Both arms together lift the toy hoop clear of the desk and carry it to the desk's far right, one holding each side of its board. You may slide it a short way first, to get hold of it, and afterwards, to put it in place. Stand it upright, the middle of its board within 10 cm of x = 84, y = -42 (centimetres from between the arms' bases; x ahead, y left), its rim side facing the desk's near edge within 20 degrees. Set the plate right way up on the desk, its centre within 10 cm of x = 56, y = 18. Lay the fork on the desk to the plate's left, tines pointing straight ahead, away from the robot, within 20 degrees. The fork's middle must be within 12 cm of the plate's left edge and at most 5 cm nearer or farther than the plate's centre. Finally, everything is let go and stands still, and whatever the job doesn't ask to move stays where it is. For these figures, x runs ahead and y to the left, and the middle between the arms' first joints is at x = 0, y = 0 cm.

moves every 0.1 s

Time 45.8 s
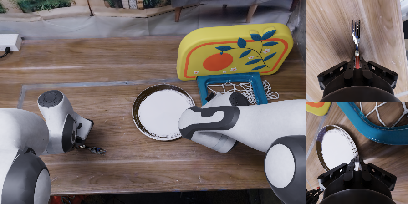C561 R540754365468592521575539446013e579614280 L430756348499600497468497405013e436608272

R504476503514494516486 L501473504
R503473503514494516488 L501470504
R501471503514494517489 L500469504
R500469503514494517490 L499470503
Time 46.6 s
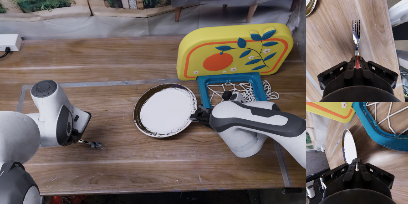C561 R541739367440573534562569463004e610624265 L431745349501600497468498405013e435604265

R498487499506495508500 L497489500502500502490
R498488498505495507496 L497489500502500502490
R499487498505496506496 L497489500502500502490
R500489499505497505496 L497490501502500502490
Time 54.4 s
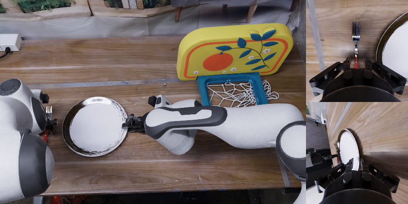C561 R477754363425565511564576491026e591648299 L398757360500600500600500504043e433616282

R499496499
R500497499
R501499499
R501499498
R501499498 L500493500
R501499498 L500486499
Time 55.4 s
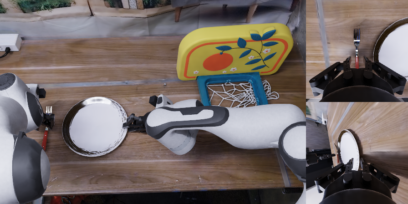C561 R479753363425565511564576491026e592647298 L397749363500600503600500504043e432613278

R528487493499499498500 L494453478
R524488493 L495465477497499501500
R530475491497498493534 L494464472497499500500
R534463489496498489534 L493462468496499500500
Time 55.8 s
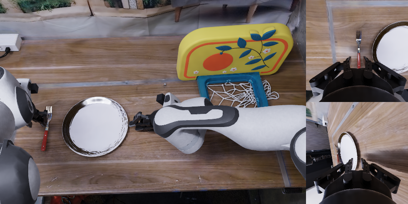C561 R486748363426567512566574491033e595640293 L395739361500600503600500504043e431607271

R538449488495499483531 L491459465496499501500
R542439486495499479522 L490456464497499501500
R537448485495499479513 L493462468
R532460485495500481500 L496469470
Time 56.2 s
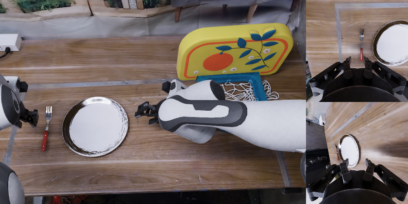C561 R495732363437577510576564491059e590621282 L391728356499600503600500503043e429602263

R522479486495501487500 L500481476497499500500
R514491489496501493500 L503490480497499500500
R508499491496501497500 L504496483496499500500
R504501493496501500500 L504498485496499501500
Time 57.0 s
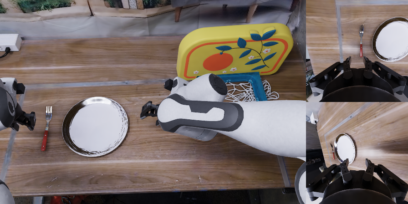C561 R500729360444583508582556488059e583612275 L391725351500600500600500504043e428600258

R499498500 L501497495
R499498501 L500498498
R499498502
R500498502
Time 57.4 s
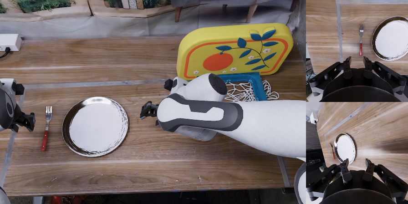C561 R500729360444583508582556488059e583611274 L391724350500600500600500504043e428599256

R500499502
hold
hold
hold
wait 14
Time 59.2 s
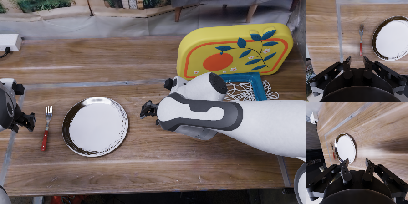C561 R500728360444583508582556488059e583611274 L391725350500600500600500504043e428600256

hold
hold
hold
hold
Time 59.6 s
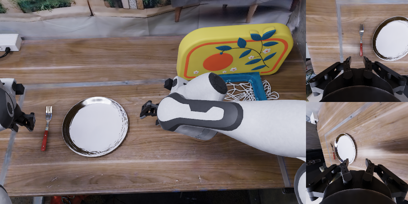C561 R500728360444583508582556488059e583611274 L391725350500600500600500504043e428600256

hold
hold
hold
hold
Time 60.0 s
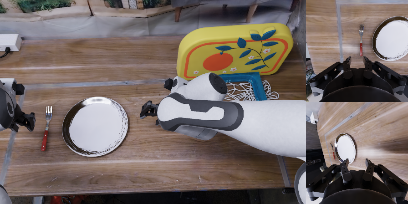C561 R500728360444583508582556488059e583611274 L391725350500600500600500504043e428600256

done
